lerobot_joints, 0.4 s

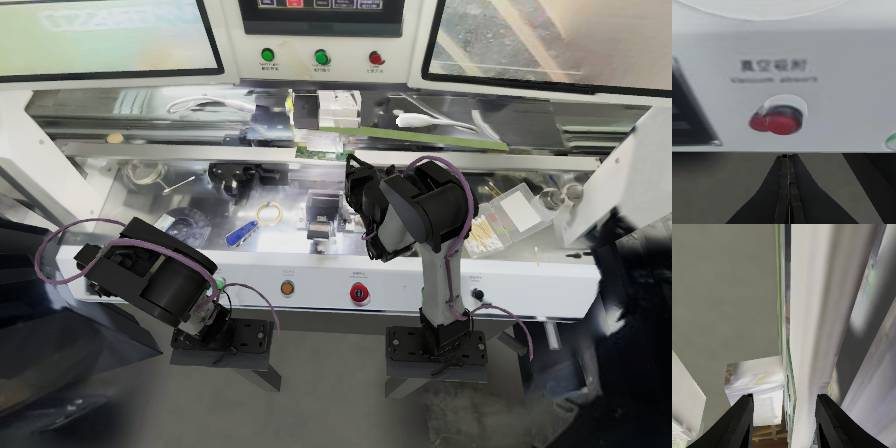R joints 30 116 29 82 10 93, 402 -33 116, 94 34 -8, -9 1 -100, 32. L joints 67 75 24 -32 13 65, 105 382 3, 25 2 -97, 3 -100 -2, 0. Camera -178 -31 857, 48 3 -87, 5 -100 -1
{"right_j1.pos": 29.9, "right_j2.pos": 115.6, "right_j3.pos": 28.8, "right_j4.pos": 82.4, "right_j5.pos": 9.6, "right_j6.pos": 92.8, "right_grip.pos": 35, "left_j1.pos": 67.3, "left_j2.pos": 74.6, "left_j3.pos": 23.8, "left_j4.pos": -32.1, "left_j5.pos": 12.8, "left_j6.pos": 64.6, "left_grip.pos": 0}

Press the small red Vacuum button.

{"right_j1.pos": 29.9, "right_j2.pos": 115.6, "right_j3.pos": 28.6, "right_j4.pos": 82.4, "right_j5.pos": 9.6, "right_j6.pos": 92.8, "right_grip.pos": 36, "left_j1.pos": 65.2, "left_j2.pos": 80.6, "left_j3.pos": 27.5, "left_j4.pos": -31.8, "left_j5.pos": 12.8, "left_j6.pos": 64.6, "left_grip.pos": 0}
